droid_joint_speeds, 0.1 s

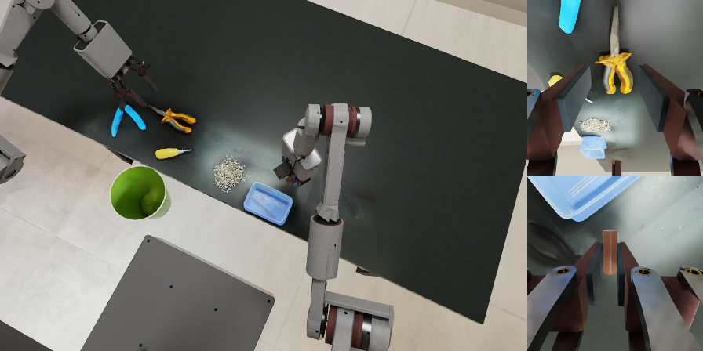R joints 145 -92 -109 -66 17 119 -124, 537 -165 73, 0 0 -100, 56 83 0, 12. L joints -124 -82 111 -89 -42 110 -117, 569 263 97, -4 -37 -93, 100 -9 -1, 42. Camera 310 -190 831, 25 12 -96, 42 -91 0

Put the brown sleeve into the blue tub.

[-0.08, -0.06, 0.04, -0.12, -0.09, 0.06, 0.58, 1.00, 0.00, 0.00, 0.00, 0.00, 0.00, 0.00, 0.00, 0.43]
